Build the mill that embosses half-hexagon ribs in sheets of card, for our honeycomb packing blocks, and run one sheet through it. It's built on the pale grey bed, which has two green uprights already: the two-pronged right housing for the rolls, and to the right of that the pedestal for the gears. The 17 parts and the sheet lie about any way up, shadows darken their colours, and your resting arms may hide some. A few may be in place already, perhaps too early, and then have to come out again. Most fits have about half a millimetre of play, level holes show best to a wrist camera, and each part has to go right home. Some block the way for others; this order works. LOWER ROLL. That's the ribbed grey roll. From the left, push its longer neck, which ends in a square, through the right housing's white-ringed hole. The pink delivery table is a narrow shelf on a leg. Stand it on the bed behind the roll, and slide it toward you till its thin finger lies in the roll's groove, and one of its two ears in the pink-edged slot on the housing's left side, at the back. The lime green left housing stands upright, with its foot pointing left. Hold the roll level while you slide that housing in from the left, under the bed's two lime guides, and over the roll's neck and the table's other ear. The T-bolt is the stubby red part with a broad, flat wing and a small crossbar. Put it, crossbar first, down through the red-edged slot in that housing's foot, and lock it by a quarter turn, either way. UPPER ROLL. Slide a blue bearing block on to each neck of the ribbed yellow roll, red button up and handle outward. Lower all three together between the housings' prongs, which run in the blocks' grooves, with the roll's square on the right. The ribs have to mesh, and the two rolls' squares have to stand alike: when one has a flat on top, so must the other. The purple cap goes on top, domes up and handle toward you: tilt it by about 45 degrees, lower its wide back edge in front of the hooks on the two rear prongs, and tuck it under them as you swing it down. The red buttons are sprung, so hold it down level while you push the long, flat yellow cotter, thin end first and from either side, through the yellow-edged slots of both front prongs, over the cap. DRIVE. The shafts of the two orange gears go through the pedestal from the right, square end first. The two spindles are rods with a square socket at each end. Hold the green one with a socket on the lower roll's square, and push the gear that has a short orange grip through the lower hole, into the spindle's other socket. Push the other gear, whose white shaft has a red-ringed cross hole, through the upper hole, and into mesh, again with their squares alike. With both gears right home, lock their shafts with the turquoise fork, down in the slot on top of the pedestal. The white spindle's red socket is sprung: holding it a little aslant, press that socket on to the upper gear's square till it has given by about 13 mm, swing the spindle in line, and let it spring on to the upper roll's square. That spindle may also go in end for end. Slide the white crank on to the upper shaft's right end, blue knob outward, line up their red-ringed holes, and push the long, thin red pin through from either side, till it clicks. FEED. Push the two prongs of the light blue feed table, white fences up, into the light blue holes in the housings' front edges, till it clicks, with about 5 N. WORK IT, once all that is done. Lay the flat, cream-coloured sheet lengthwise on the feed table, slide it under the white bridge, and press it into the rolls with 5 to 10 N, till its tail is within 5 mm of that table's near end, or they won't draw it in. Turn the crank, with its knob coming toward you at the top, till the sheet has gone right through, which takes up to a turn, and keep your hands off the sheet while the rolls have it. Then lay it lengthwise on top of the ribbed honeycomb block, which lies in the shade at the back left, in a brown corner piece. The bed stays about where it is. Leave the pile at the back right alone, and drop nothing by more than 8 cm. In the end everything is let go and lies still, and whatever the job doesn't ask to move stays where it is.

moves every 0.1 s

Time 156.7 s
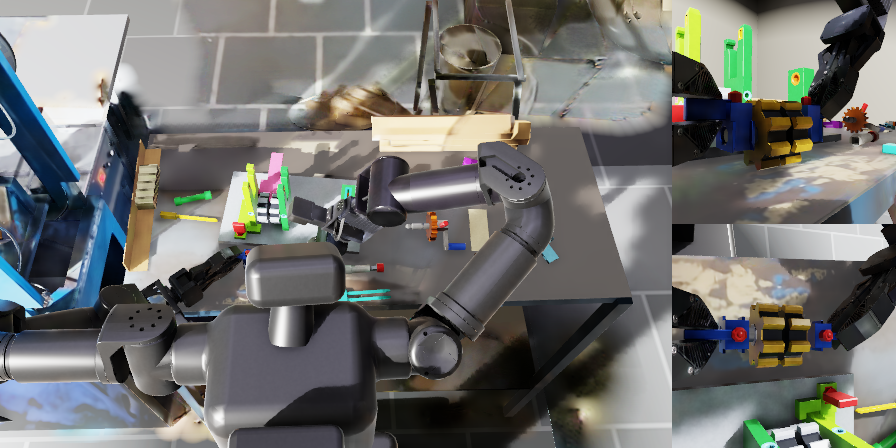C559 R479808414450587504509501600009e581709392 L442806420578501563499600500019e350744338

R493499500 L502499499
R493499500
R492499501
R492499501
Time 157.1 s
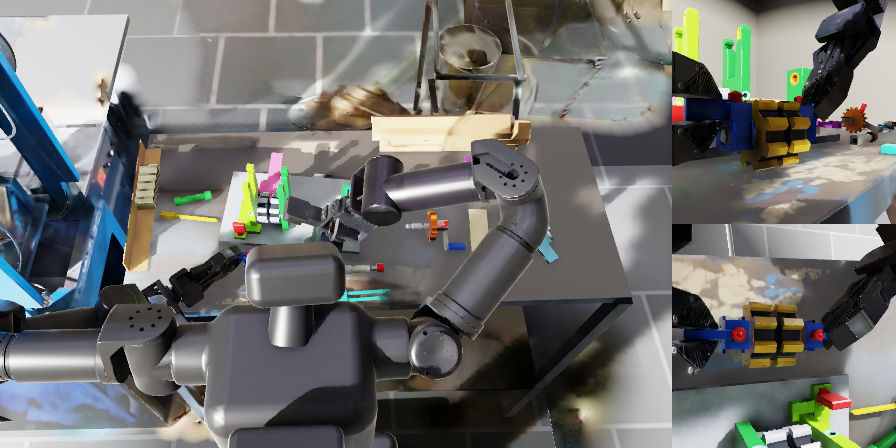C559 R477808414450587504509501600009e579708393 L443806419578501563499600500019e350744338

R494499501
R494499501 L501500500
R495499500
R497499500
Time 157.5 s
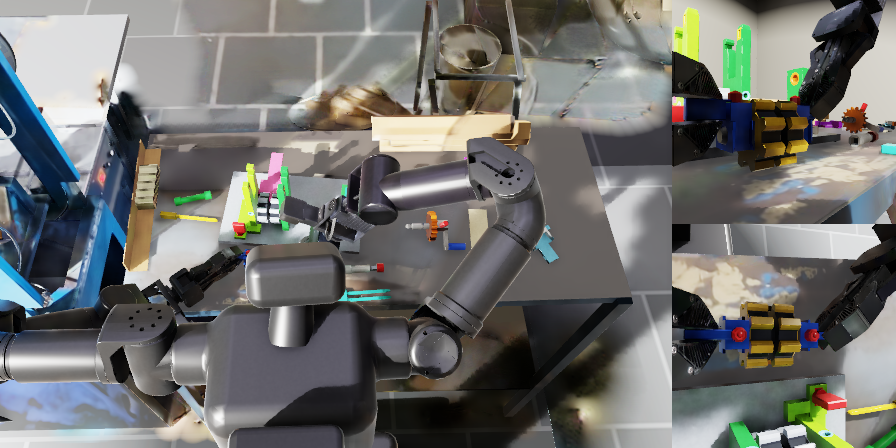C559 R475808414450587504509501600009e577708394 L443806420578501563499600500019e350743338

hold
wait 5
R499488500 L500489500
R499477500 L500477500
R498459502 L499459502
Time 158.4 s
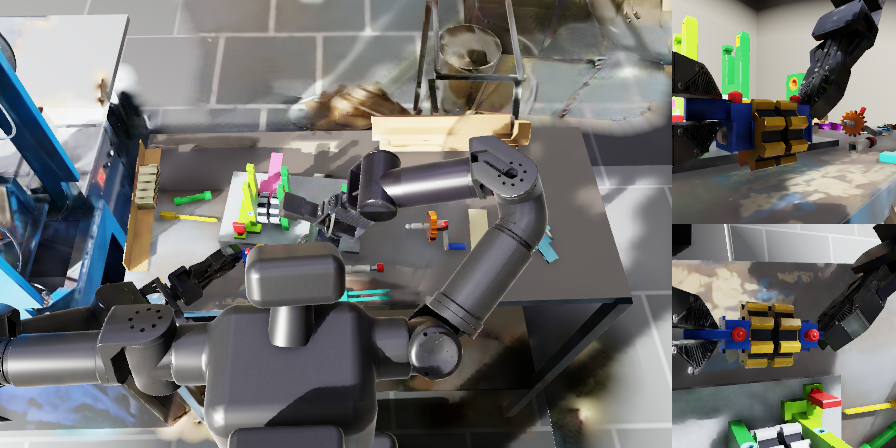C559 R475803413451587503510502600009e578705392 L443801419578502563499600498019e350741334

R498449502 L499449502
R497445506 L498444505
R497445509 L498444507
R497445513 L498444512
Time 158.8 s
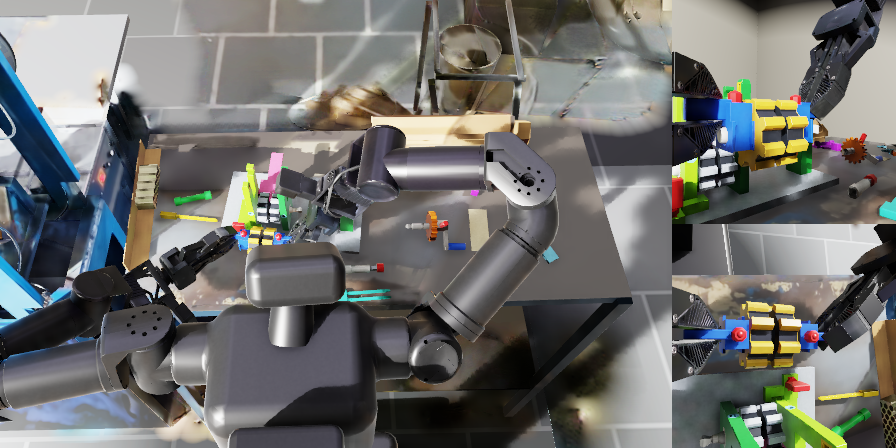C559 R475783415451587503509502600009e578696386 L443782421578502563499600498019e350735323

R497446516 L498445515
R497448521 L498447519502499500490e501489494
R497449523 L498448521e500490500
R498454527 L500455525
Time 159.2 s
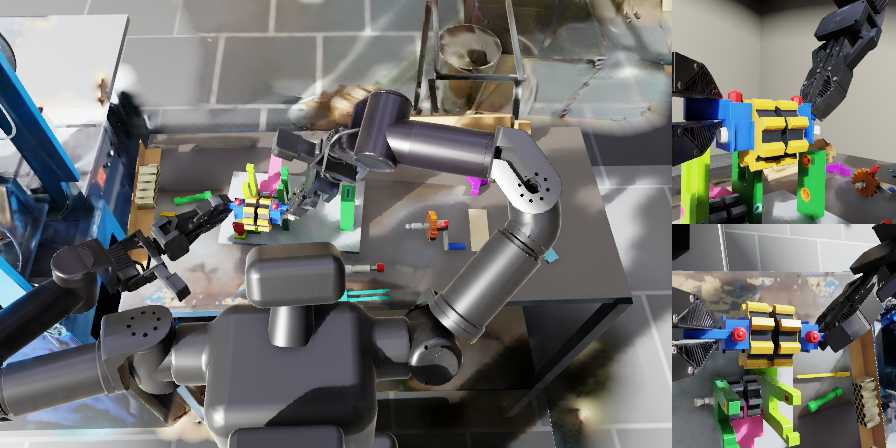C559 R475763423450587503509502600009e576689383 L443762429577502564499600498019e351733322

R498458532 L500458530
R499471536 L501470535
R500483537 L502481536
R501492531 L503490531
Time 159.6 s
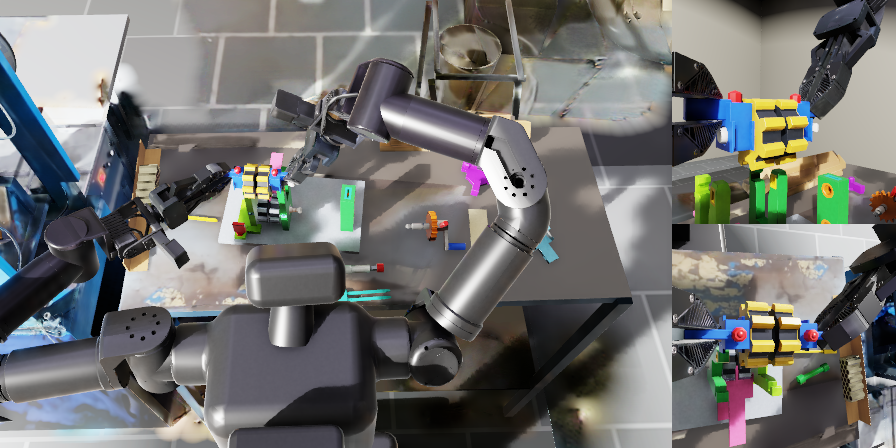C559 R475753437450587504509501600009e570686384 L443752442577501564499600499019e350734331

R502500529 L503498529
R502506526 L503504527
R502508522 L504506523
R501506518 L503505518
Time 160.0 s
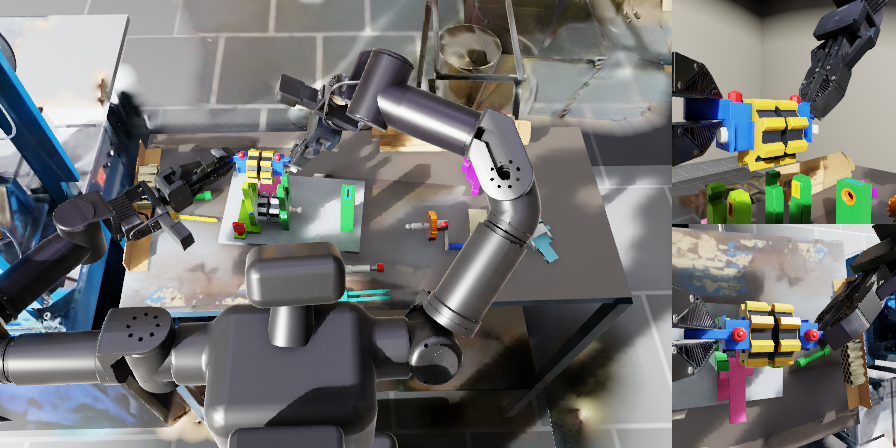C559 R476755447450587504509500600009e567688388 L444754452577501564499600499019e350737341

R500504513 L502503513
R500507506 L501506507
R500509502 L501508503
R499509500 L501509501
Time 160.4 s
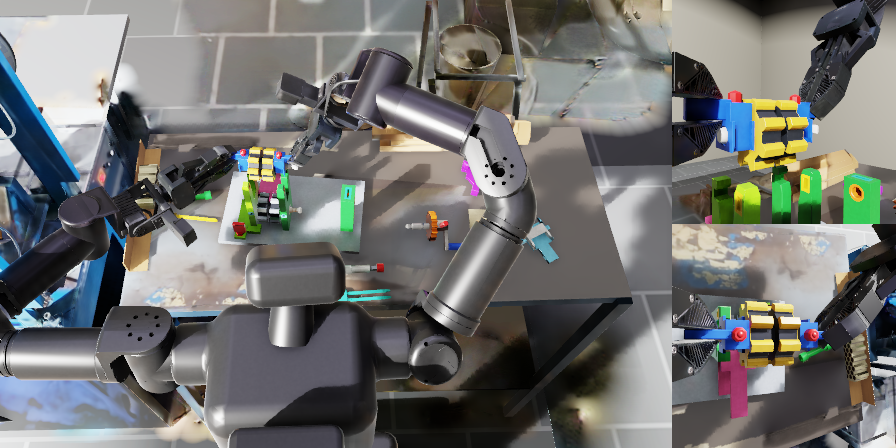C559 R476758449450587504510501600009e566690390 L444756455577501564499600499019e351738344

R499507500 L501507501
R499507500 L501506500
R500507500 L501506500
R500507500 L501506500
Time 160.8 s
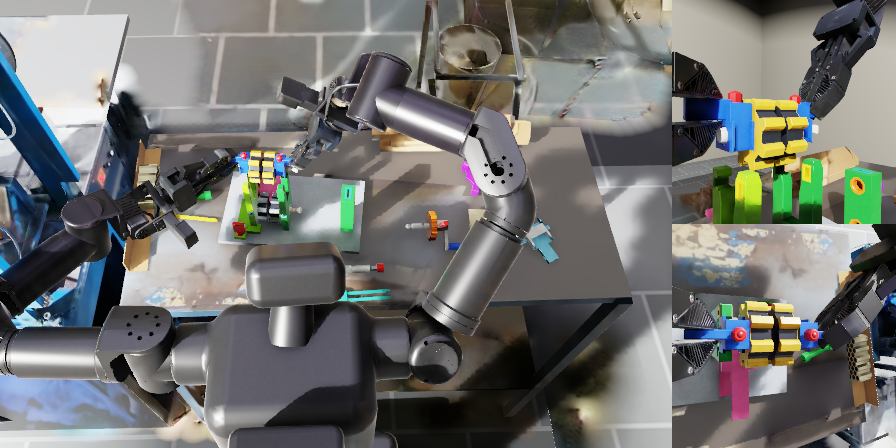C559 R476761450450587504509501600009e567691390 L444759455577501564499600499019e351738345

R500504500 L501503500
hold
hold
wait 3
R499502499 L500502500
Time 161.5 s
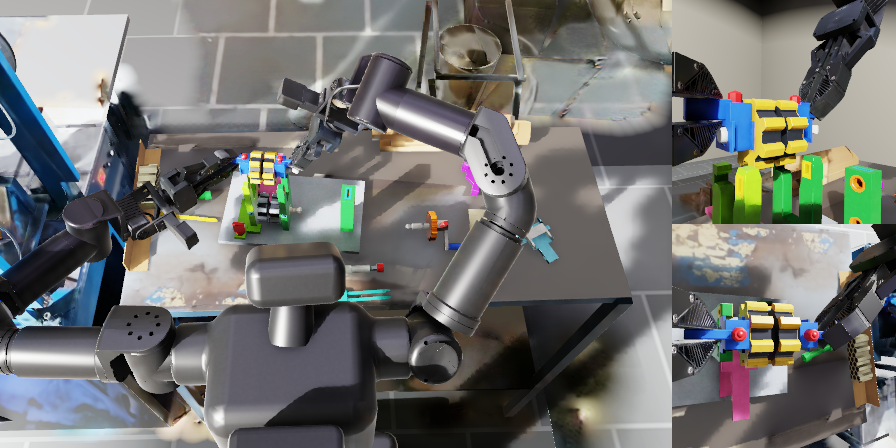C559 R476762450450586504509501600009e567691391 L444760455577501564499600499019e351739345

R499504499 L500504500
R500506498 L500506499
R500507498 L500506499
R500507499 L500506499
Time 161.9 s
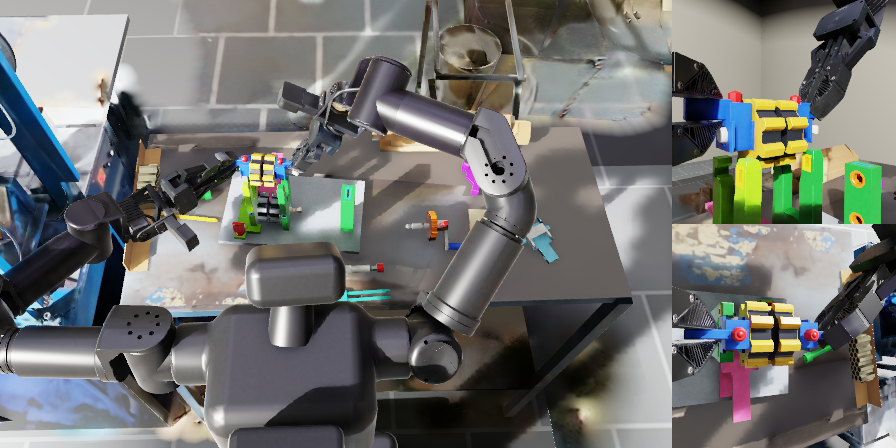C559 R476764450450586504509500600009e567692391 L444762455577501564499600499019e351739346

R500507499 L500506499
R500507499 L500507500
R500507499 L500506500
R500507499 L500507500
